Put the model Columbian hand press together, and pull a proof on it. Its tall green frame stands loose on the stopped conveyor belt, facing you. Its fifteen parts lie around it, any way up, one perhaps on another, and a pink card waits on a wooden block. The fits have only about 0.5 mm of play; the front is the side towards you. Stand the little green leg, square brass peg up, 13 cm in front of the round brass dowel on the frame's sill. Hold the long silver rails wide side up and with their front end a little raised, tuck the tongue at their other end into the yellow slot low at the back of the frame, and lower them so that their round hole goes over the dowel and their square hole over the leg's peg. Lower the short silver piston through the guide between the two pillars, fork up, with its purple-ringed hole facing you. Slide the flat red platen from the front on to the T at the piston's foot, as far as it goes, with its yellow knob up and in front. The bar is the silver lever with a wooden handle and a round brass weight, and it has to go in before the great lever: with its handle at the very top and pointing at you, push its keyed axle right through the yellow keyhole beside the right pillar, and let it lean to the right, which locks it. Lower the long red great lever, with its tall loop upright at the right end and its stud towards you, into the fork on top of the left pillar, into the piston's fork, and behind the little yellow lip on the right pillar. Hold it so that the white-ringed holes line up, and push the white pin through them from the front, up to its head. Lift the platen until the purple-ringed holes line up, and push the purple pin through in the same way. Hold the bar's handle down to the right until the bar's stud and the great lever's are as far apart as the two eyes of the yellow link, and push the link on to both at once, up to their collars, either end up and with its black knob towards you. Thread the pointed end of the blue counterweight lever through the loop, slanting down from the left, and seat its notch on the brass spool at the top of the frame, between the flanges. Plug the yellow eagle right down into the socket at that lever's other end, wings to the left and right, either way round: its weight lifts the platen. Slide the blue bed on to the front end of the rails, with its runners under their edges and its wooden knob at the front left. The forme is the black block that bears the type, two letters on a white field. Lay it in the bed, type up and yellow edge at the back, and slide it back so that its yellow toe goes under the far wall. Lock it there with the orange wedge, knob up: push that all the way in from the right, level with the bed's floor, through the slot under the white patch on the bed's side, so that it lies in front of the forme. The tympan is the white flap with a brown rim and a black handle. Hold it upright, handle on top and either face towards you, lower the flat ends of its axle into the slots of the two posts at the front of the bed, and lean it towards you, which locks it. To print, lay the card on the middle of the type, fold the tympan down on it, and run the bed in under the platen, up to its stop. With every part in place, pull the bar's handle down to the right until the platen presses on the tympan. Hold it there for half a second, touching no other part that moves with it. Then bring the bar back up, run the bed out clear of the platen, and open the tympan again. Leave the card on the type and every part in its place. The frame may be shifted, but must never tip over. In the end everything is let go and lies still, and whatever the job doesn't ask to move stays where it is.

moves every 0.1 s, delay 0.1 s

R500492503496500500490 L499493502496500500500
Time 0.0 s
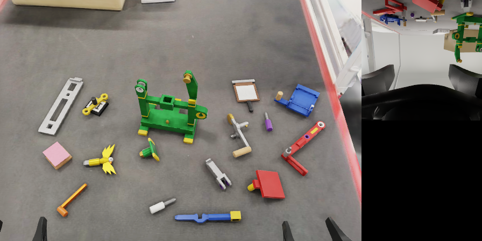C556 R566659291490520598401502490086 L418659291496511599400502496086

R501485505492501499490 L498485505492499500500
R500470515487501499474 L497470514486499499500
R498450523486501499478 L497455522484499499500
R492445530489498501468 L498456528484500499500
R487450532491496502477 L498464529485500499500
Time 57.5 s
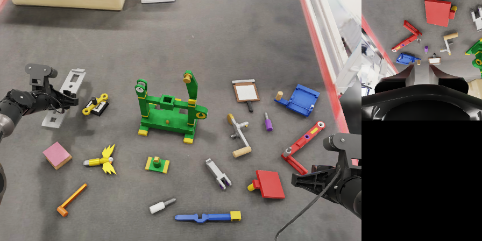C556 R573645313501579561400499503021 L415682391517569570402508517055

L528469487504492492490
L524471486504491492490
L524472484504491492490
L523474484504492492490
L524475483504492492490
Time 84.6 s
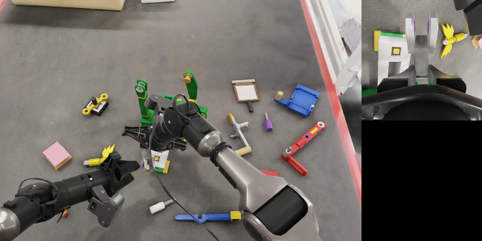C556 R476677345455588514410456494018 L472670324570550551539414533038

R494488498502500503490
R497489500
R499492501
R499495502
R500498502
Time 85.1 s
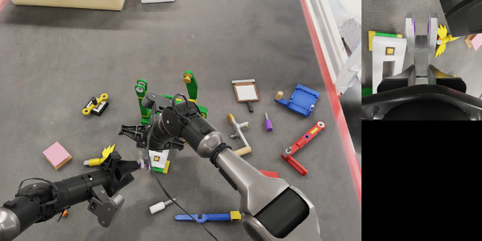C556 R474674345454587515411454494018 L472670324570550551539414533038

hold
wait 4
R502506501499500499490
R504511502499500498490
R505514502
R506516502499500497490
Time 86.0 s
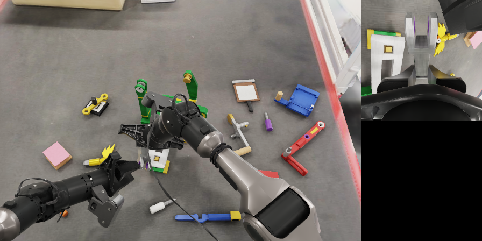C556 R474674345453587516412454494018 L472670324570550551539414533038

R506517503498500497490
R506516503498500497490
R507517504498500497490
R505514502499500497490
R503511500
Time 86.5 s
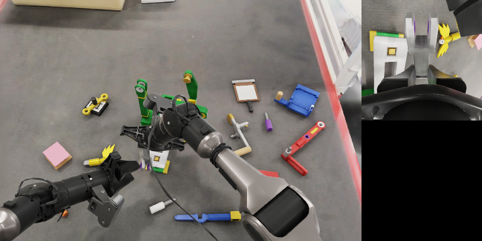C556 R475677345454588515411454495018 L472670324570550551539414533038

R503510500
R503509499
R503509499
R503509500
R502508500
R502508500
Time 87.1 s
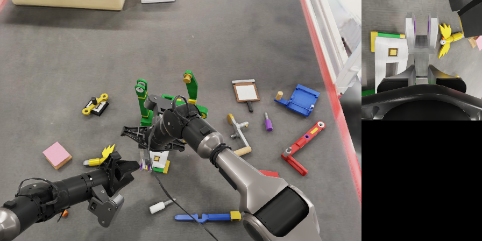C556 R475677345454588515411455495018 L472670324570550551539414533038

R502508500
R501507499
R501505499
R500503499
hold
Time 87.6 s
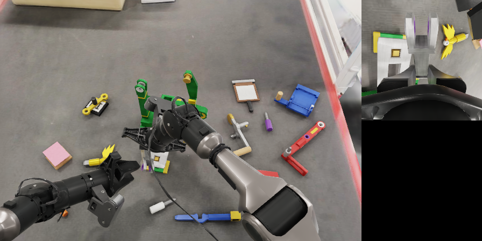C556 R476679345456588515410456495018 L472670324570550551539414533038

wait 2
L506502502500501499500
L512505504500502498500
L511505504
L512506505
L511506506
L511506506
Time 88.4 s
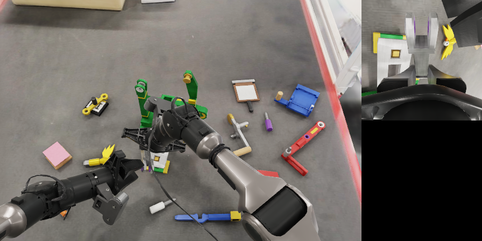C556 R476679345456589515410456495018 L475672326571550550538413532038

L510506505
L507504503
L506503504
L506503505501500499500
L507504506
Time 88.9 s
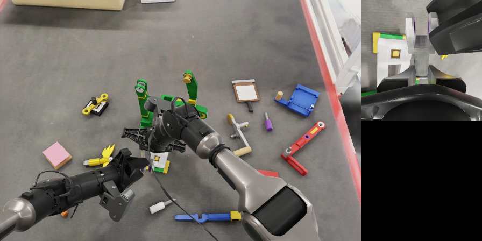C556 R476679345456589515410456495018 L478673329571549550538413532038

L507503504
L505502502
L504500500
L503500499
L503500499
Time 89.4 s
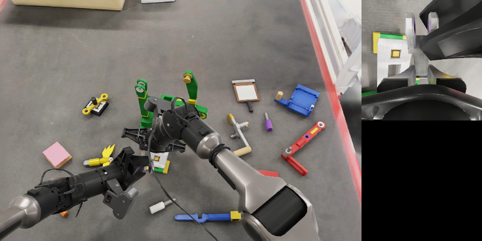C556 R476679345456589515410456495018 L479674330571549551537413533038

L503500499
L503499499
L502499499
L502499500
hold
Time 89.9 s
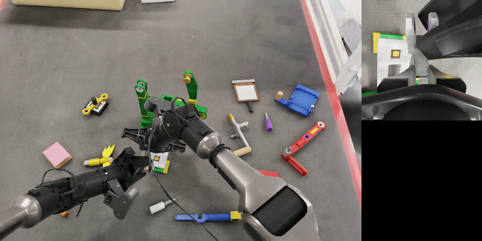C556 R476679345456589515410456495018 L479674330571549551537413532038

hold
hold
hold
L501499499500500500462
L500499499500500500462
L500500500500500500478
L500499500500500500479
L500499500500500500479
L500499500500500500479
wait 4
R500500500500499500516
R500500500500499500516
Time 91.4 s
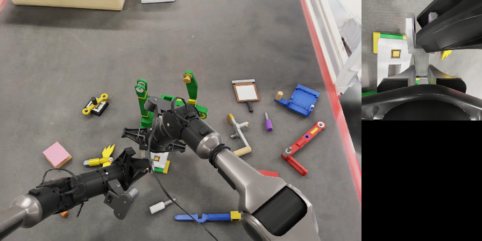C556 R476679345456589515410456495019 L479674330571549551537413532022

R500500500500499500512
hold
hold
hold
hold
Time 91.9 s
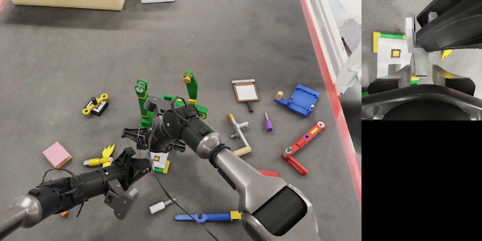C556 R476679345456589515410456494032 L479675330571549550537413533022

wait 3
R506494500500501500500
R511488499501502500500
R517479496501502499500
R523471494
R532472495502501497500 L501498505499497499490
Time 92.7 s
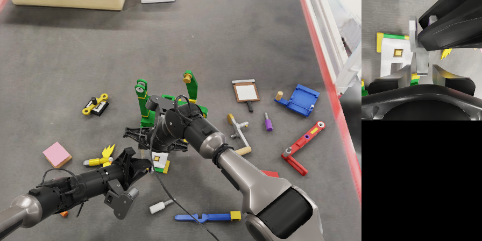C556 R478676344456589515410456494032 L479674330571549550537413533022

R541477496503501495500 L503496511498495497490
R540484497503501494500 L503495513497494497490
R543489497504501493500 L504491518494490494490
R544491496505500493500 L505489521492488492490
R545492496505500493500 L506487522492487491490
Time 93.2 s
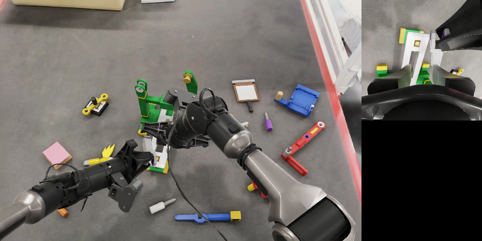C556 R492666341460590518408461493032 L481671334569548554533412535022

R545493495505500493500 L506486522492487490490
R545495494505501493500 L506485521492487490490
R546498492505500493500 L505484521492487490490
R532501496503500494500 L503490515494491493490
R532503495503500494500 L503489514494491492490
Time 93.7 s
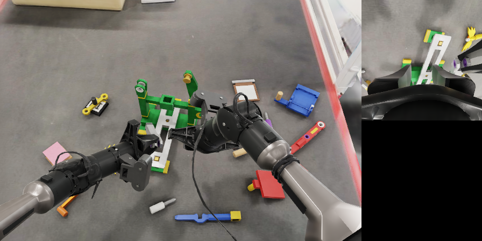C556 R510661336467592523405469491032 L485663343566544561514413547022

R535504491503500493500 L504487514494491491490
R543505487503500492500 L506483517493489489490
R531506493502501494500 L503487512495492492490
R532504496503501494500 L503486512495491492490
R537504497504502494500 L504484513495490491490
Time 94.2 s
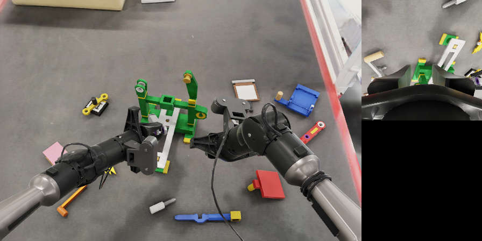C556 R521659331472593526404474490032 L487659348564541565501415553022

R543503496505502493500 L506481515494489489490
R545501498506503494500 L506478514494490488490
R545499500507504494500 L505478513494490487490
R546498501508504494500 L505478513494490488490
R546497500508504493500 L505478512495490488490
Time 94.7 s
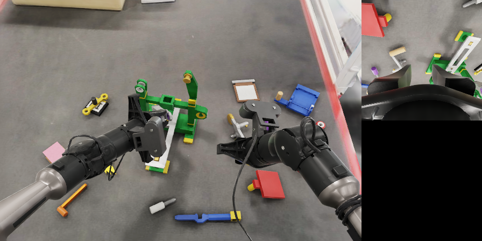C556 R537655328478591535403479491032 L491651353561537570482420558022

R546497498508505493500 L504478512495490488490
R545497497508505493500 L504478511495490489490
R532502500505504494500 L502484508496493492490
R531502497506504494500 L500484508497493492490
R534501494507504494500 L499484510497492492490
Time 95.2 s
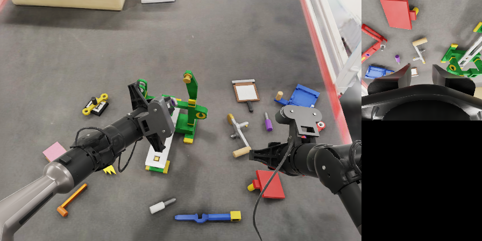C556 R552649324485587547401485495032 L494645357558533575464428560022

R540498491508505493500 L498482512497491492490
R533500495506504494500 L498483510497492493490
R532502493505504493500 L496483510497491493490
R533504489505505492500 L495483512497490492490
R537504485506506492500 L494482514497489492490
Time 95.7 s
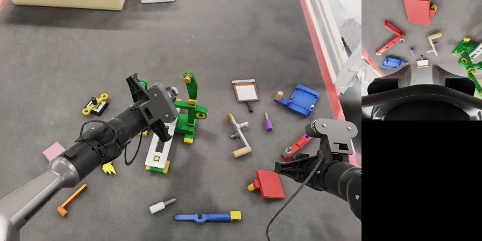C556 R565644317492582557400491499032 L494640361553532579451436559022

R529505491504505493500 L494484511498491494490
R517508501501502495500 L493482512498490492490
R508510508499501497500 L492478514497487490490
R506512510498501497500 L491475516496485487490
R505512511497501498500 L490473516497483486490
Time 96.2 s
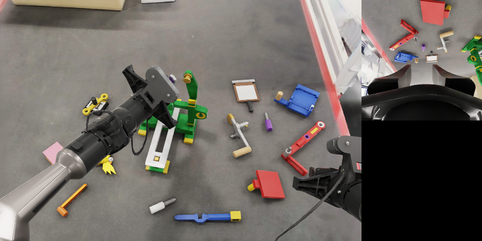C556 R572642311499578562400496503032 L493636367544532584434448554022

R505512511498501498500 L489473515497484487490
R505512511498501498500 L489474513497484487490
R504511510497501499500 L490479508499489492490
R503509507 L490483507498488491490
R502505504 L490485507497487490490
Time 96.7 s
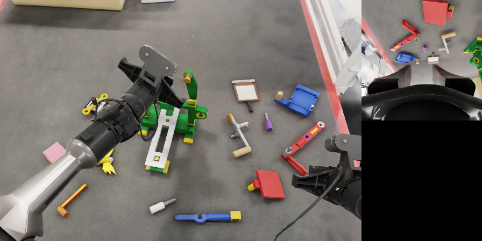C556 R573644312500579561400498503032 L491631373532532589416467542022

R501501502 L492486505498490492490
L492488503498491493490
L493490503498492494490
L493491503498491493490
L492491503499492495490
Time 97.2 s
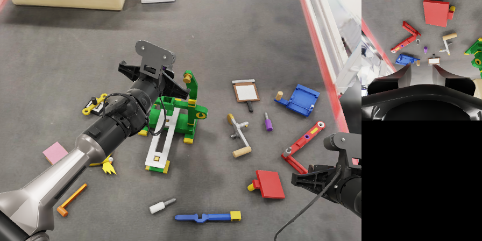C556 R573645313500580560400498504032 L491633376525536590407483533022

L492490502498490492490
L491489503497488489490
L492486501499490492490
L492484500501494497490
L492482499504497501490
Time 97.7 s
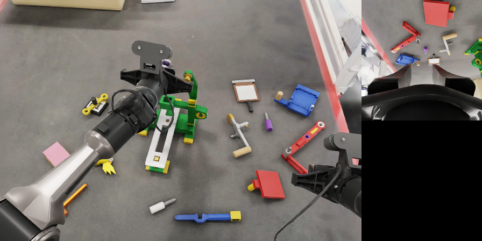C556 R573645313500580560400498504032 L491636377519542589402499521022

L492480499505499503490
L492480499505499503490
L492480499505499504490
L493481499505499504490
L494484499505500503490
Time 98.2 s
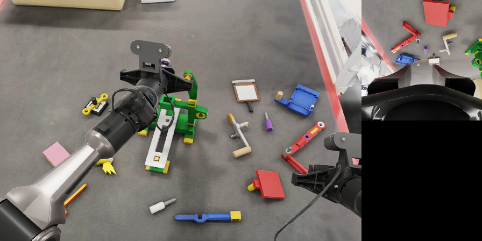C556 R573645313500580560400498504032 L490635377517542589402500519022

L497489499503500502490
L499496500
hold
L500503500
L500502500
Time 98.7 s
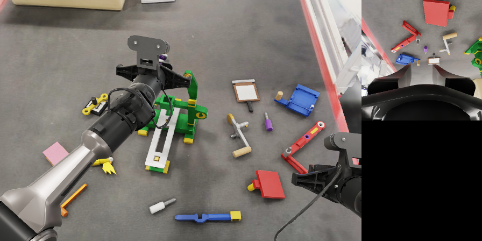C556 R573645313500580560400498504032 L489631377517539591402497519022

L500502500
L500502500
hold
L500502500
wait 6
L502512501498500499490
L503520501496500499490
L504525501495500499490
L505524502495501499490
L505520501496501498490
L506515501497501498490
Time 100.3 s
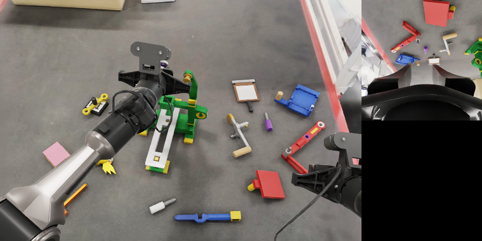C556 R573645313500580560400498504032 L489639377516544588402497519022

L506511501498501498490
L506510501498501498490
L506510500498502498490
L506509500498502498490
L505507500498501498490
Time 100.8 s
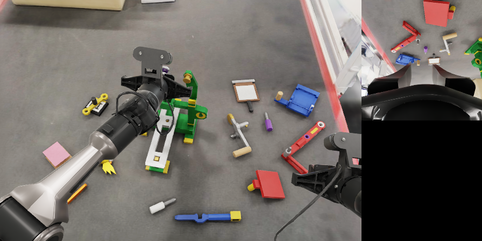C556 R573645313500580560400498504032 L490643377516547587402498519022

L504506500
L503503500
L503501500
L503501500
L503501500
L503501500
L502501500
L502500500
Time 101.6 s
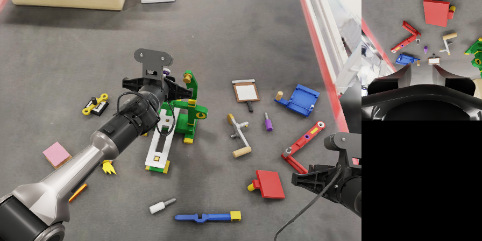C556 R573645313500580560400498504032 L490644377516548586402499519022

hold
hold
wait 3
L499502501
L498503502500499501490
L497506502
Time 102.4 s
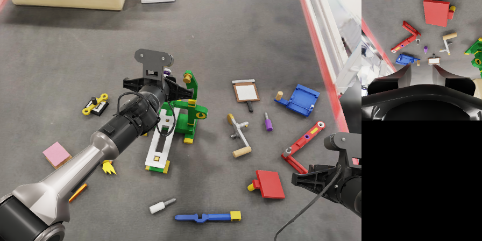C556 R573645313500580560400498504032 L491645377517548586402500520022

L496508502
L496506502500499500490
L498505501
L501505499500500499490
L501504499
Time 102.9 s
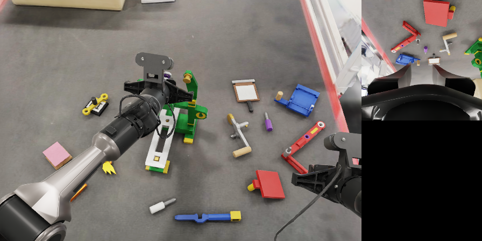C556 R573645313500580560400498504032 L491648377517549586402500520022

L500502500
hold
hold
hold
L500502499
L501505499500501501490
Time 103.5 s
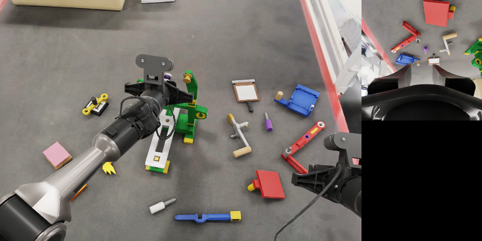C556 R573645313500580560400498504032 L491648377518549586402501520022

L501506499
L501506499
L501507498
L501509498
L501511498
